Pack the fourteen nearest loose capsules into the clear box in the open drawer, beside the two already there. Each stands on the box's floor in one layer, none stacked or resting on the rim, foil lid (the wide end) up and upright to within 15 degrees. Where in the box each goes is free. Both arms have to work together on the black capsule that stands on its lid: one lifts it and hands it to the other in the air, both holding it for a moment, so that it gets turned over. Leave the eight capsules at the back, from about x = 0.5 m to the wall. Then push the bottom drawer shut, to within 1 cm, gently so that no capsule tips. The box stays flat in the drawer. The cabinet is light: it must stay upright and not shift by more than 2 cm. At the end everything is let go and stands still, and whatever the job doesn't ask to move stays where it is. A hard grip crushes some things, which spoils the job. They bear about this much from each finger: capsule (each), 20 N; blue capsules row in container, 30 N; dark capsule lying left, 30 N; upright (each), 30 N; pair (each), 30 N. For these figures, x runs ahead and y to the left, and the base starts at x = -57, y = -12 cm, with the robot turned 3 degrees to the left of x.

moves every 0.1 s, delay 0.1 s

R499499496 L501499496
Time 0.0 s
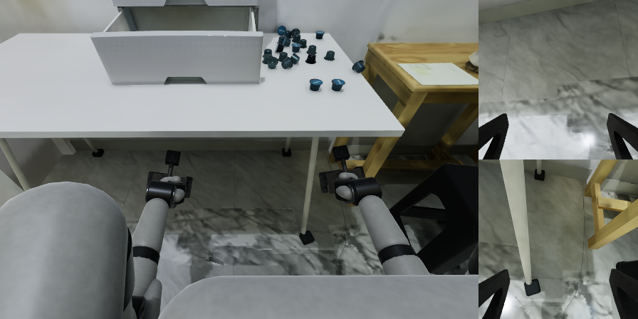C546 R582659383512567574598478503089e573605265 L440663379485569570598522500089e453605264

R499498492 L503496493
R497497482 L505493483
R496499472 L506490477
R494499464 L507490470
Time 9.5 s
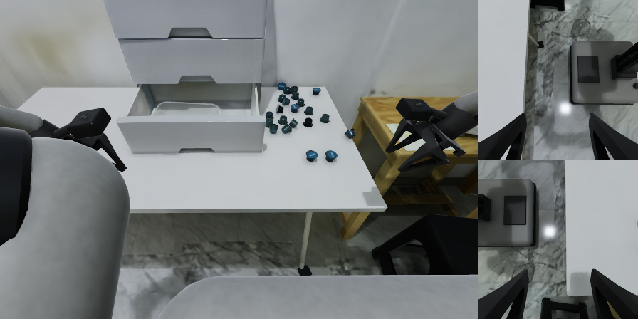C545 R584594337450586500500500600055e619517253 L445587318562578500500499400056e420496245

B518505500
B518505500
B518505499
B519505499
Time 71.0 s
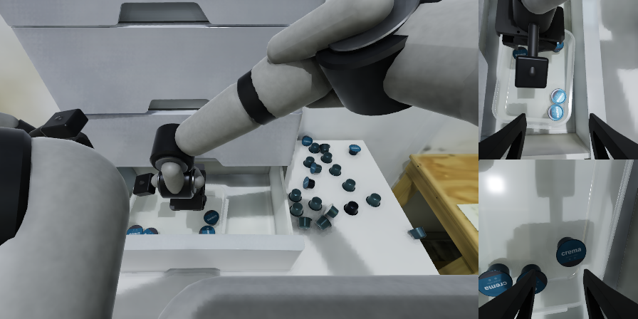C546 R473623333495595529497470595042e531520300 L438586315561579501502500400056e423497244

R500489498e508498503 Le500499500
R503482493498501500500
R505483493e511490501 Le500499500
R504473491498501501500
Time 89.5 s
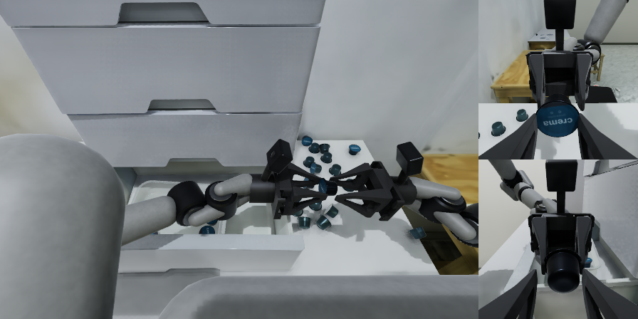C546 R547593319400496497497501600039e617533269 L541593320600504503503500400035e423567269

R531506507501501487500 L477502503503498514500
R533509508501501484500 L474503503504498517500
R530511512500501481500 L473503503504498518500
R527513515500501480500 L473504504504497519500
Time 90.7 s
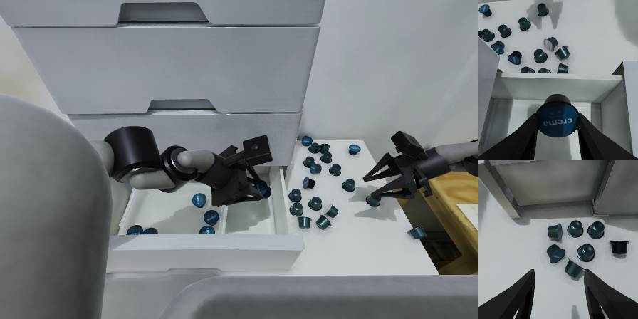C546 R576610336426567499500501600043e614520269 L510601322568571516508514401035e415530262

R521514513500501480500 L473500510506497520500
R519512514500500480500 L474499511506497520500
R520511516501500480500 L477502505504498519500
R522512515501501480500 L481500503504499518500
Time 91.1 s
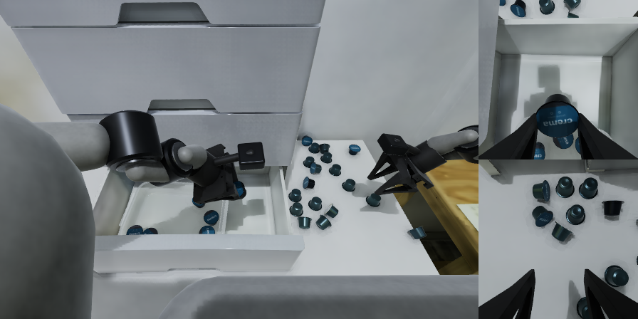C546 R583616341448585499500501600043e612518271 L497603325543587524509522403035e418522262

R521513514500501480500 L479501503504499518500e511483507
R521512514500501480500 L480501502503499518500e512481509
R521511515501500480500 L479502512505499517500
R521511515501500481500 L481504515506499515500
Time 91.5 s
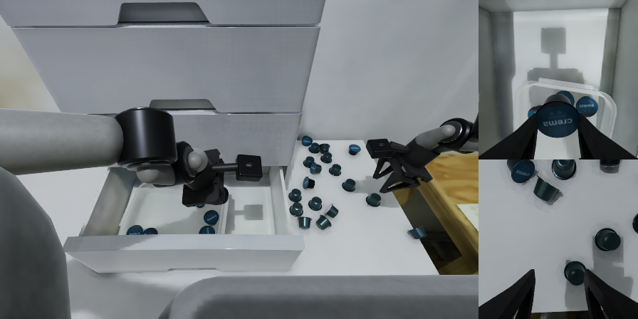C546 R591622346474596500502501600043e608518276 L488604326520594528504528404035e421519266

R519513513500500482500 L485517511503499512500
R516514511500500484500 L491521512502499508500
R510509507501500491500 L497514510501500504500e509502515
R507510505501500494500 L500514505e508501512
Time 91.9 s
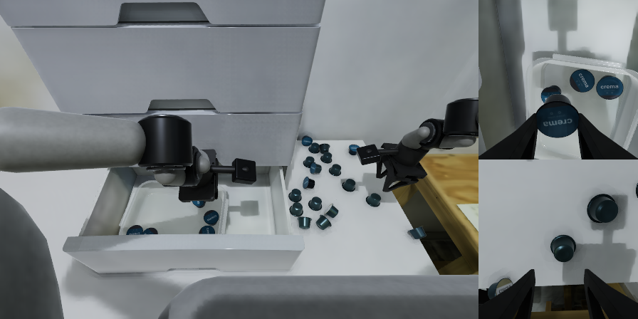C546 R596627351493600500501500600043e605519282 L483612329507595530503530405036e423521271

R510514503500501494500 L501510510
R509516501499501495500 L502510511
R505511500500500497500 L502508506501501501500
R505508500 L503504505
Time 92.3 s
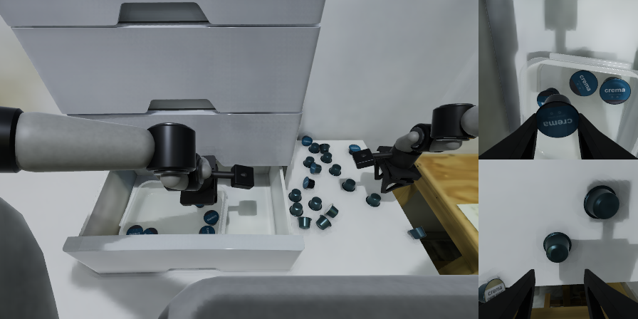C546 R598631352498600500502500600043e603521284 L483616331506595530503530405036e425522274

R506508500 L502502505
R506510499 L500503505
R504509500 L500503504
R503506500500500498500 L501501504
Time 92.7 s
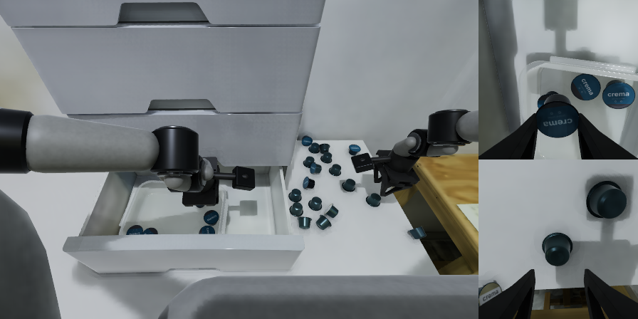C546 R599635351499600500502500600043e603524286 L483618332506595530502530405036e425524276

R503506500 L501500504
R503505502e503506500 L501499503
R504504501e504505499 L501499503
R505502498 L501498503
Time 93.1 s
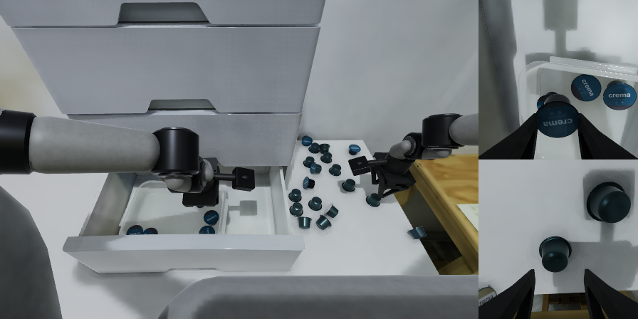C546 R598637352501600501502499600043e603525287 L483618332506595530502530405036e425524276

R505500496 L501498503
R504500497 L501498503
R504500498
R504500498
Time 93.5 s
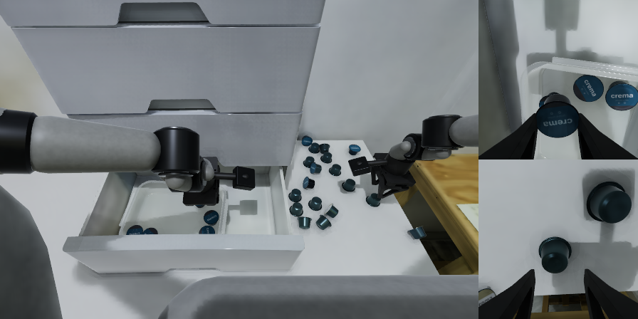C546 R598637352501600501502499600043e603526286 L483618333506595531502530405036e426524276

R504499498
R503499499
R502499499
hold
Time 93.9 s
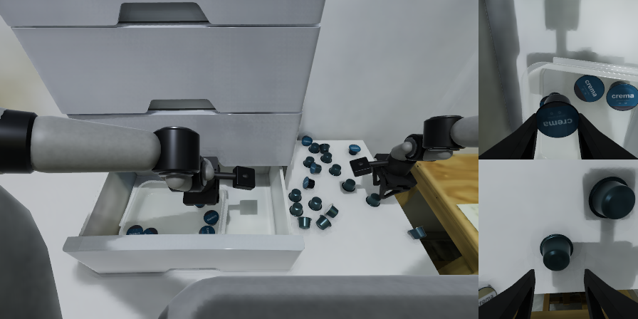C546 R599638352501600501502499600043e603526286 L483618333506595531502531405036e426525276

hold
R500501500 L500502501500498499500
R500503500 L500505502500497499500
R499509499 L499513503501495498500
R499512501 L499519503501493497500
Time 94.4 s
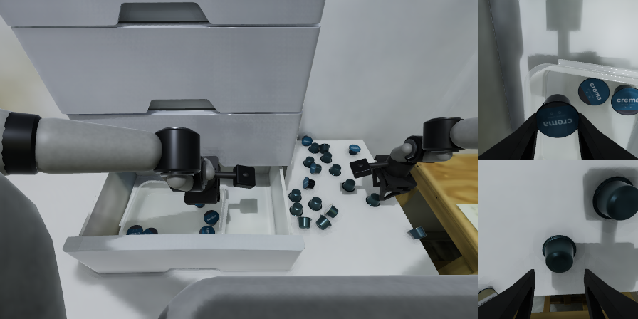C546 R600639350501600499503501600043e603527287 L483620335507594533505533406036e426528278

R497513502 L498522503500492498500
R495511504 L499520502500494498500
R496506505 L500514501500496498500
R497503505 L500511501
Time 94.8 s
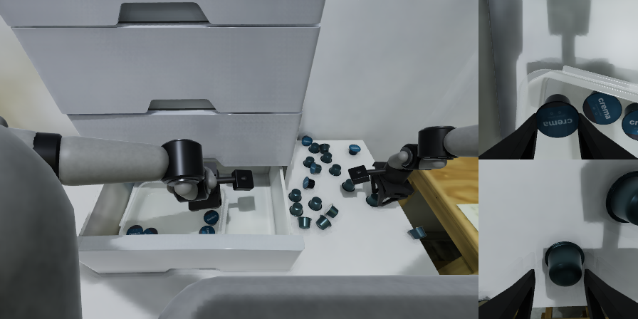C546 R600644350502600498503501600043e603530288 L482628337506593535514534407036e426535280

R496501505 L501509502
R496501505 L501508502
R496500505 L501505501
R497499505502499501495 L500504502
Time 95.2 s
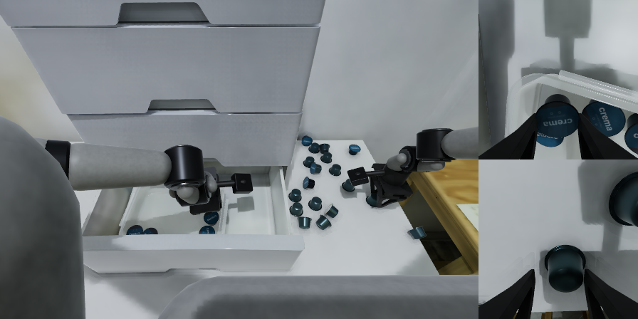C546 R600645350502600499503501600043e603531288 L482632337506594534515533407036e426537281

R497499505502499501495 L501504503
R497499505502500501495 L500505502
R498499503501500500495 L501504501
R498499502500500500495 L501503501
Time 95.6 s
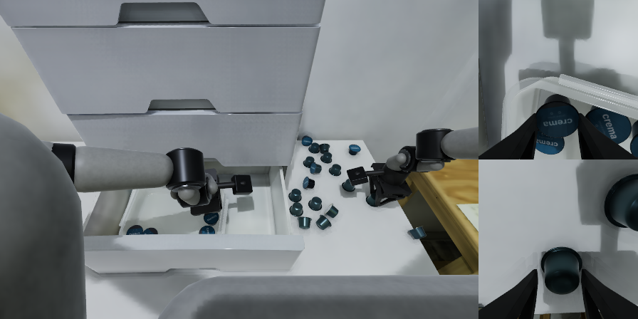C546 R599646351501600500502500600036e603531288 L482634338506594534515533407036e427539281

R499499501500500500495 L500501502501499500514
R500499501500500500495
R500499500500500500495
R501499500500500500495 L500499499499500500495
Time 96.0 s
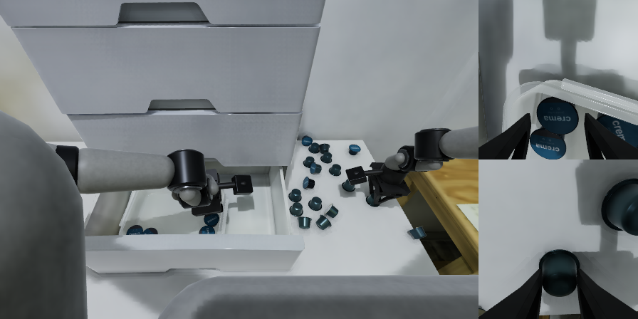C546 R599646351501600500502500600030e603531289 L483634339506593535516534407048e427540282

R500500500500500500495
R500499500500500500495
R500499500500500500495
R500499500500500500508
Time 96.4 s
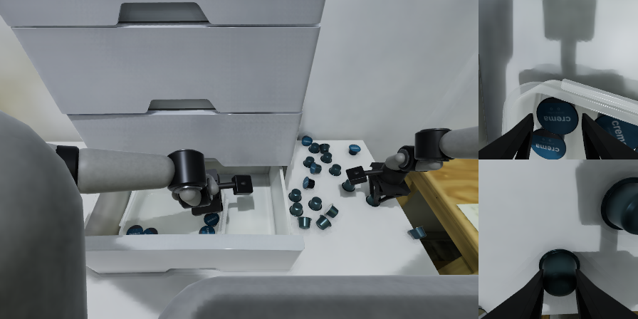C546 R599646351501600500502500600027e603531289 L483634339506593535516534407043e427540282

hold
hold
R500496500500500501500 L500496497500500499500
R500492500500500502500 L500492496500500498500
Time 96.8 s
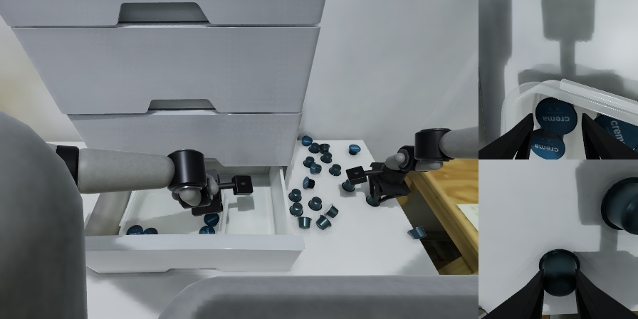C546 R599646351501600500502500600026e603531288 L483634339507594535516533407043e426539281

R499482499500500505500 L499482493500501496500
R501473499500500507500 L501474489500502493500
R497465498500501511500 L499466484499503490500
R492463496501501514500 L497461480498503489500
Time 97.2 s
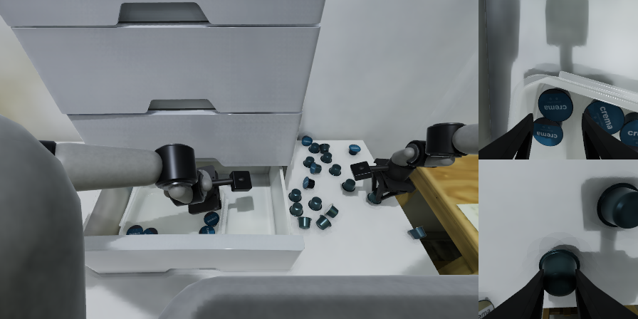C546 R598638351490600500502500600026e605527285 L484626335517593534516531406043e423532274

R486467491500500516500 L497458480499502489500
R483471488500500517500 L500458482499502488500
R479474486500500518500 L507465482498503487500
R477477484500500518500 L511469485499503486500
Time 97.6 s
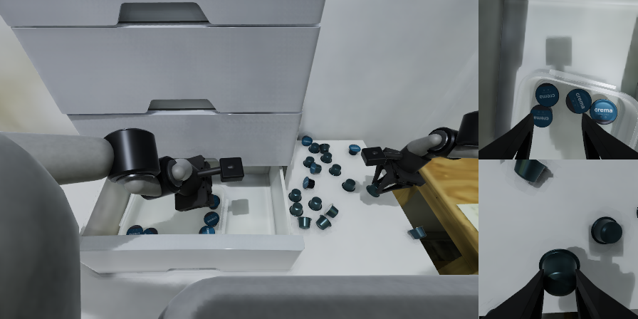C546 R590627346466594500501500600026e610522278 L485611328534589531517526405043e419521262

R476478484500500518500 L521477488498504484506
R475479483500500519500 L525482492498504483506
R476480483499500519500 L530485494498504482506
R476481482499499519500 L530490493497504482500e501502505
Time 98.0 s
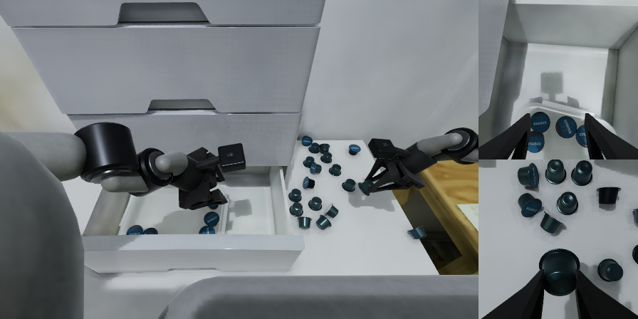C546 R579619341442582501501500600026e613521272 L496602324557578526517520403049e418519257

R476480483500499519500 L529490494497504481500e502504508
R476481483500499519500 L527491496498505482500
R478482484499500518500 L526490496498505482500
R478482484499500519500 L523494495497505482500
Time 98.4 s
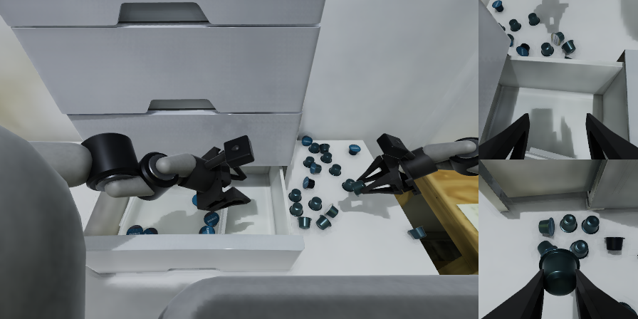C546 R569611335423564500500500600026e615523269 L508599322577560520515513402051e418522260

R478482485500499519500 L521493496497505481500
R479483485500499519500 L521494496497504481500
R478483485499499519500 L520494496497504482500
R479483485499499519500 L521494495497505482500
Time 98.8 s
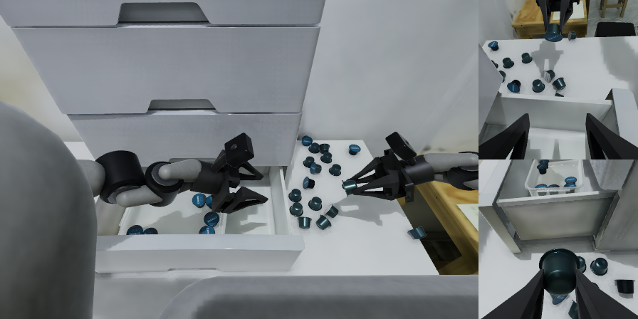C546 R560604330408540500499500600026e617526267 L516596321592538513511507401051e417530264

R479482485500499519500e506512495 L520493496497505481500
R479482485500499519500e505513496 L521493495497505481500
R480484483499499519500 L521494496497504483500
R482487485499499517500 L521494496497504485500
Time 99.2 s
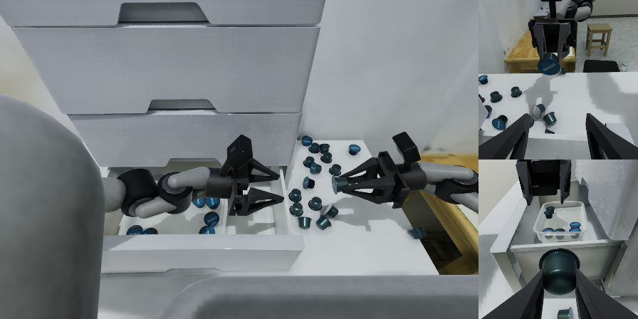C546 R552597325401514499499499600026e618531267 L524594320599514506505502400051e419541269

R487491489499499510500 L514495498498502491500
R490493491499499508500 L513497498499501494500
R491491493500499508500 L513496500500501495500
R490493492500498507500 L514496499500501495500
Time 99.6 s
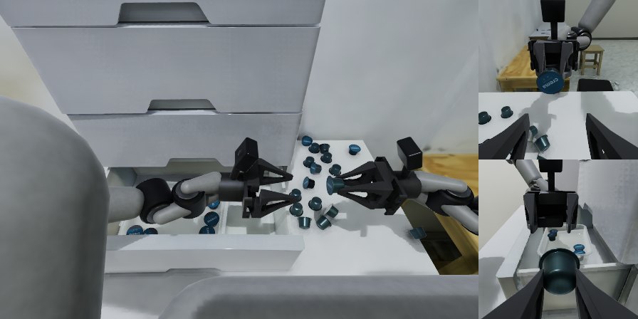C546 R548594322400501499499499600026e618534267 L530593319600504502502500400051e421548273

R492494494500498505500 L509496500500500497500
R495495496499499504500 L507498501
R496496496499499503500 L507499502
R496496496 L508499501
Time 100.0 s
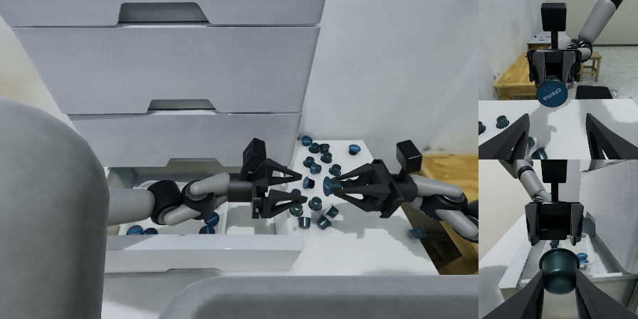C546 R546593321400497499499499600026e618536268 L533592319600501502502500400051e422551274

R496495496500499503500 L507499501
R496495497 L505499501
R497497497 L504499501
R497497497 L505500501
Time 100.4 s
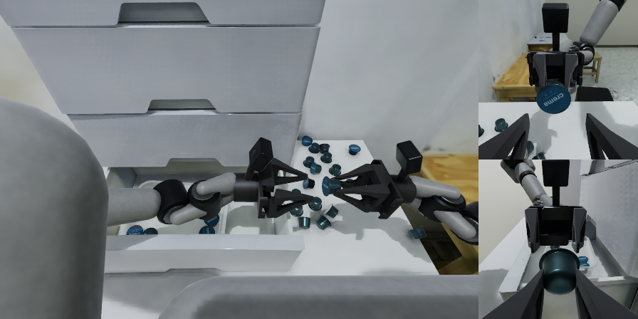C546 R546592321400495499499499600026e618536268 L536592319600500502502500400051e423552276

R498497497 L503500501
R498497498
R499498498
R499498499
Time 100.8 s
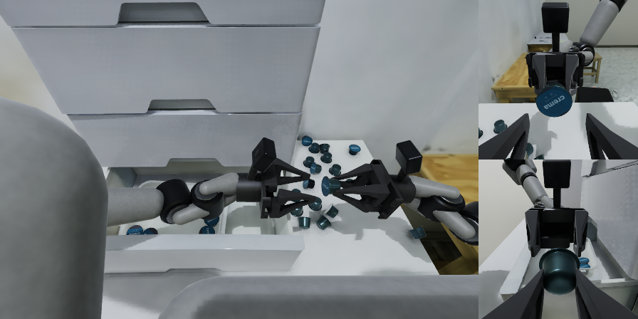C546 R545592320400494498498499600026e618536268 L537592319600500502502500400051e423552276

hold
hold
hold
hold
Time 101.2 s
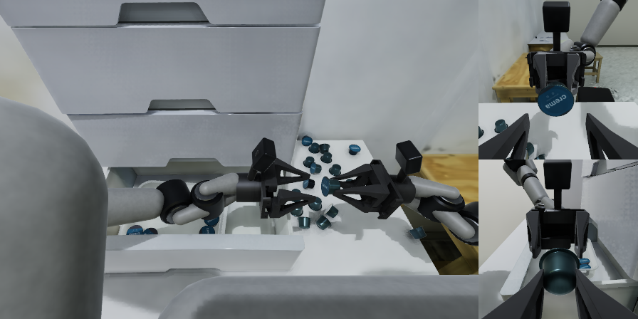C546 R545592320400494498498499600026e618536268 L537592320600501502502500400051e424553276

L502499501
L504498501
L509497500
L512497500
L511496500
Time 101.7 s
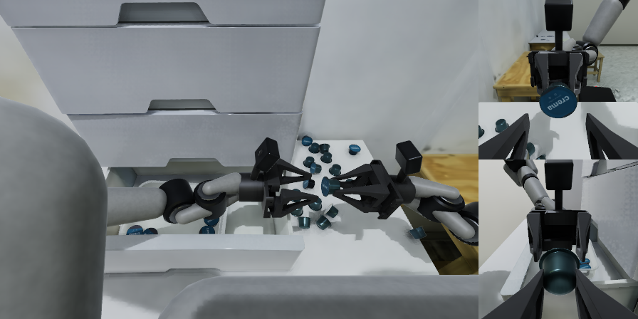C546 R545592320400494498498499600026e618536268 L539592320600501503503500400051e424553277

L508497500
L507498500
L508498500
L507497500
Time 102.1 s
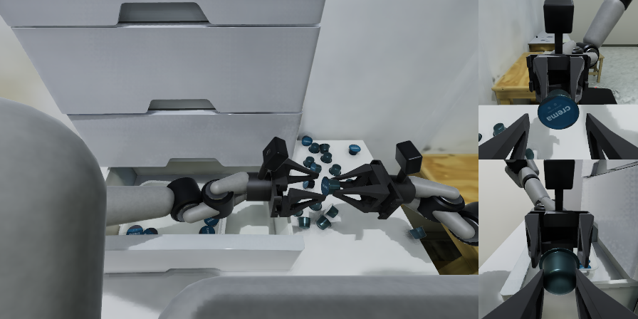C546 R545592320400494498498499600026e618536268 L542592320600501503503500400051e425555278

L506498500
L505498500
L503498500500501499495
L502498500500501499495
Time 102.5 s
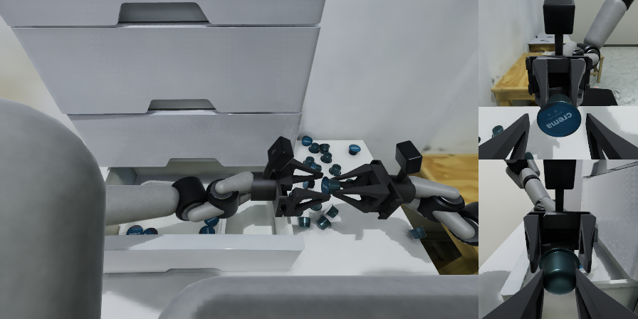C546 R545592320400494498498499600026e618536268 L544592321600501503503500400049e426556279

L501498499500501499495
L502497498500501499495
L502497498500501499495
L502497498500501499495
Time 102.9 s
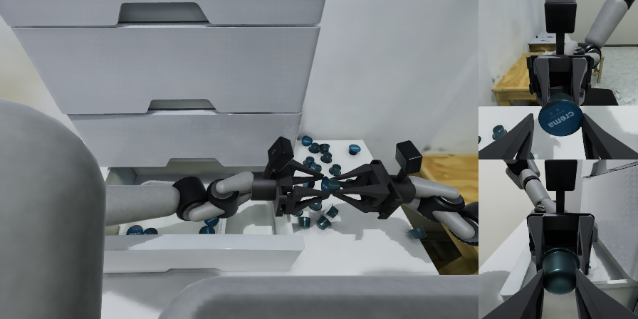C546 R545592320400494498498500600026e618536268 L544592321600501502502500400041e427556279

L501497499500500500495
L501497499500500500495
L501498499500500500495
L500498500500500500495
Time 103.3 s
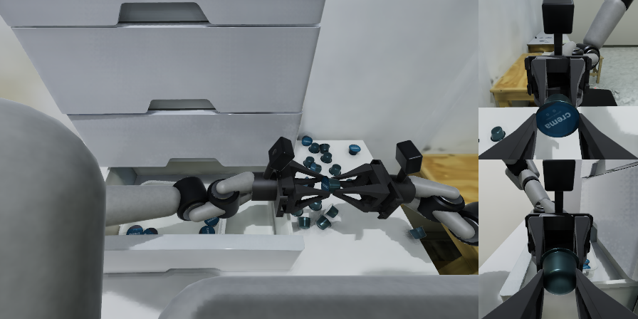C546 R545592320400494498498500600026e618536268 L544592321600501502502500400036e427556280

L501498500500500500495
L501499499500500500508
R500500499500500500515
R500499499500500500515
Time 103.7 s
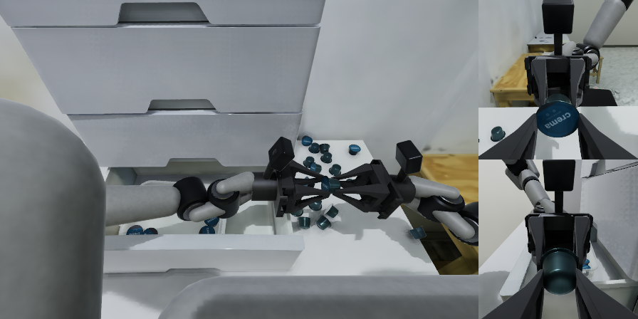C546 R545592320400494498498500600032e618536268 L544592321600500502502500400036e427556280

R500499500500500500509
hold
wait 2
R504499501500500499500 L496499500500500501500
R508500500500500498500 L493499500500500503500
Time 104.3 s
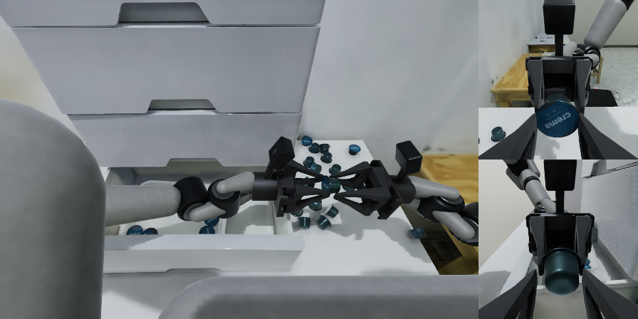C546 R545592320400494498498500600040e618536267 L544592321600500502502500400036e426555279

R517502503500501494500 L484501501501499507500
R524503505500501491500 L477502501502498509500
R529506510501501486500 L469503504503497514500
R529509512500501484500 L464505504503497517500
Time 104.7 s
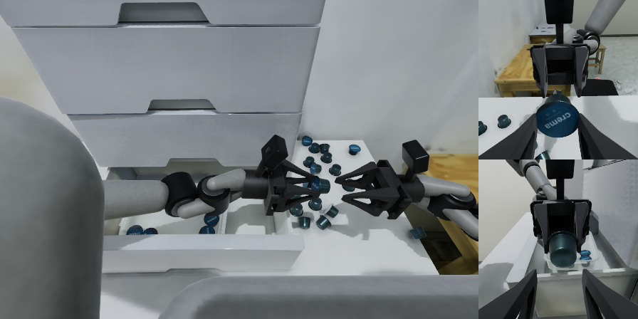C546 R551594320400504496496501600040e619533266 L536594321599513504504502400036e423547276

R526510520501502482500 L461503505504496518500
R522512524501502480500 L461505505504496519500
R519512526501503480500 L461505504504496520500
R516511527501502480500 L461504505504496520500
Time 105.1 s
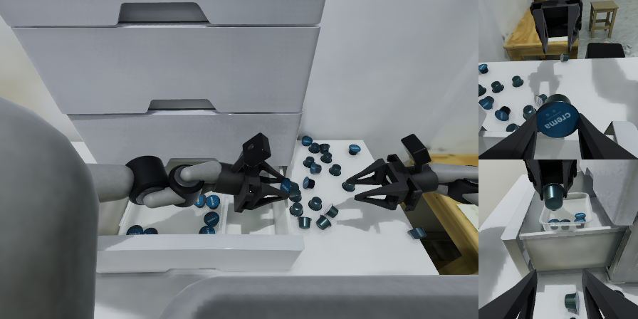C546 R560601327405531497498502600040e618528266 L521597322592539510507508401036e419533268

R516511527501501480500 L461503505504497519500
R516510528502502481500 L461504504504497519500
R516510528502502481505 L462504503504497519500
R515511527501501481505 L463503502504497519500
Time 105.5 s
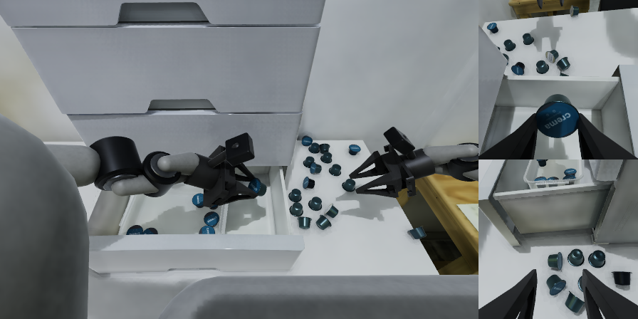C546 R566608335417556497499503600041e616525269 L506599324577562517509515402036e418522260

R515510527502501481500 L463502503504496519500
R514510527502502480500e497497508 L464502503503496519500
R514510525502502480500e496498509 L465503503503497519500
R512509522501501482500 L465503503503497518500
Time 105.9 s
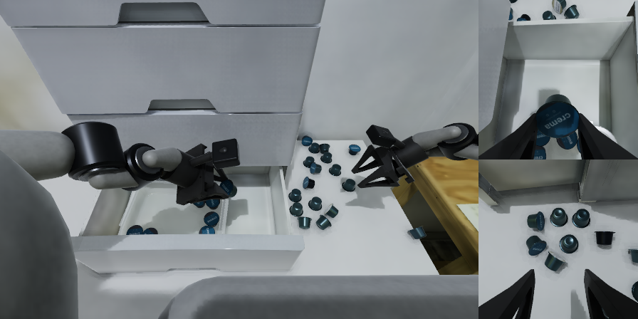C546 R573613346437578500501501600043e614524273 L491602325556580524509523403036e418515254

R512512520500501481500 L465503501503497518500
R514511523501501480500 L464503502503497519500
R514510523501501481500 L465502502503497519500
R513510522501501481500 L465502502504497518500
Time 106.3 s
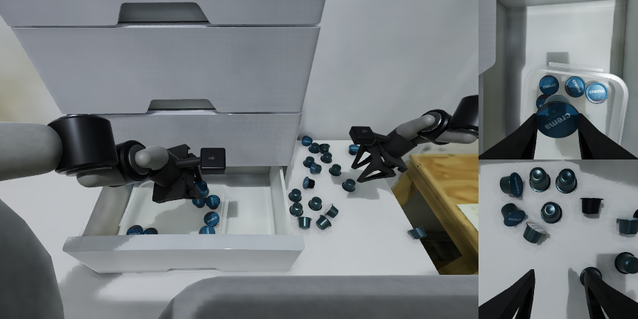C546 R577619352457590499501502600043e611524278 L478604326534589529506528404036e419512251

R513511522501501481500 L469506503503497516500
R513510522501500481500 L471509505502497515500
R512512521501500482500 L480516509502498511500
R509513517501501485500 L486521511501498508500
